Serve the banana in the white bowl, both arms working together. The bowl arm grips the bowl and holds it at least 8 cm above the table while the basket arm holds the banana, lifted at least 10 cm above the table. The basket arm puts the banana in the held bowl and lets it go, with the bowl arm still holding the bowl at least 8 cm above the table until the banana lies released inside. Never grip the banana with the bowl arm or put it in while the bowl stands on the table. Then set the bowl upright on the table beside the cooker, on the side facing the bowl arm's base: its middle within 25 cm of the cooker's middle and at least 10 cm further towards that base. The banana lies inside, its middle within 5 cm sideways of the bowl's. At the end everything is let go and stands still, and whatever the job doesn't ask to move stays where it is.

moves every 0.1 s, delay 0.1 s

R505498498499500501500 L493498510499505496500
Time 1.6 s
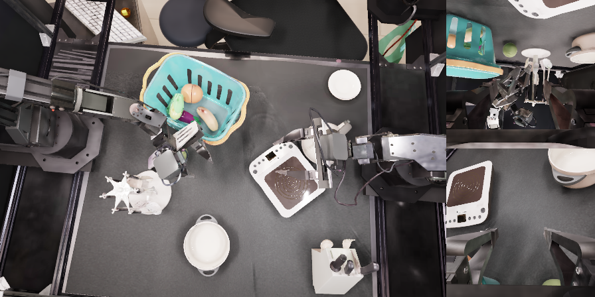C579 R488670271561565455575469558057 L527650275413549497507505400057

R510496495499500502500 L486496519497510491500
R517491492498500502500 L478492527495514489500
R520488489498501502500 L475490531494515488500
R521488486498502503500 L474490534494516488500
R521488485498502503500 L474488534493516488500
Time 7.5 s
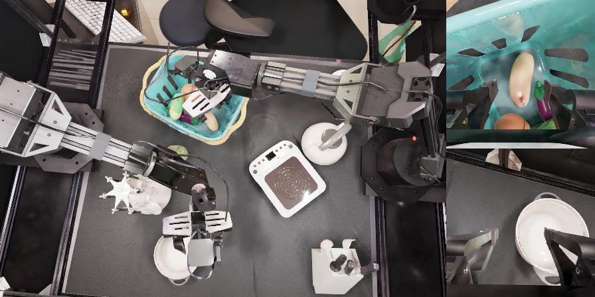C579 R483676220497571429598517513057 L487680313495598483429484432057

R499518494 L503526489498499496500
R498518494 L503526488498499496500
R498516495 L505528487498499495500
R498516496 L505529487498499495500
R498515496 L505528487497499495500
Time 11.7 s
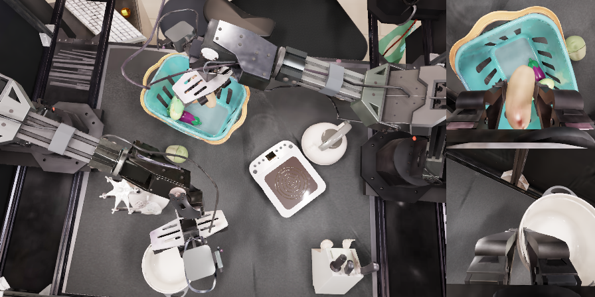C579 R484658219510572431592519533006 L487648313493600496423492436029

R502495498 L500493500
R501498500 L500495500
R501498500 L500498500
hold
hold
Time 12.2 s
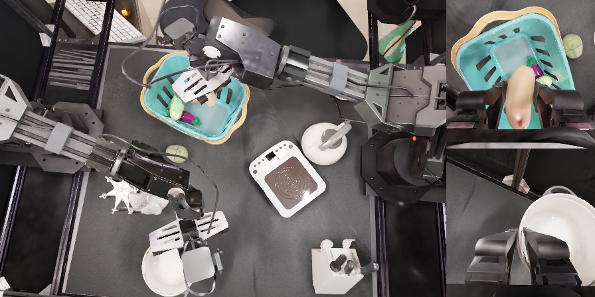C579 R484657219511572431593518533006 L487646313492600497423492436029

hold
R504500504500497500495 L510496490501501501490
R508500509500494500495 L520492480502501501490
R507500509500494500495 L519492479
R508502513501493501495 L521495476502500500490
R509503516501492501495 L526498476503502499490
R510505518501491501495 L529496473504502499490
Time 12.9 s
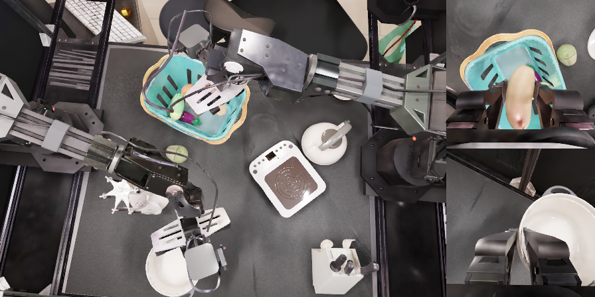C579 R488656221517571432590518541006 L496640304489599501422491438029

R506506514501494501495 L520500481
R507505514501494501495 L520501481502501499490
R508505515501493502495 L525501479503502498490
R510505517501491502495 L529499474503502499490
R507506514501493501495 L520503480502500498490
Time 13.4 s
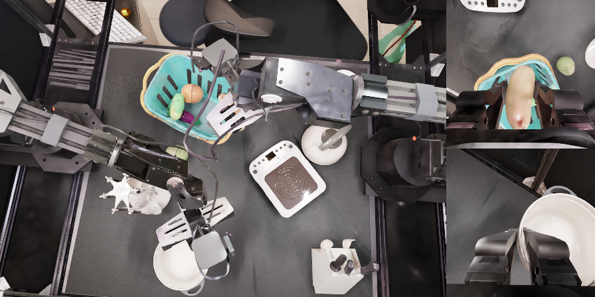C579 R491656225523572434585518550006 L506635293487599506420493440029

R507505514500493501495 L520504481503501498490
R507506515501492501495 L524505478503502498490
R510505517501491502495 L528502472504502498490
R506505514501494501495 L519504480503500498490
R507506515501493501495 L519506481503501497490
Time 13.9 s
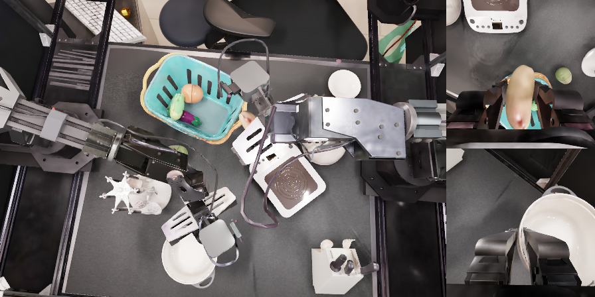C579 R495656229529572437580518558006 L515631282485598510420493441029

R508504515501492501495 L522508479504502497490
R510505517501491501495 L525506472505502497490
R507506514501494501495 L518508478504500497490
R507506515501494501495 L517508479504501497490
R507506516501492501495 L519509477505503497490
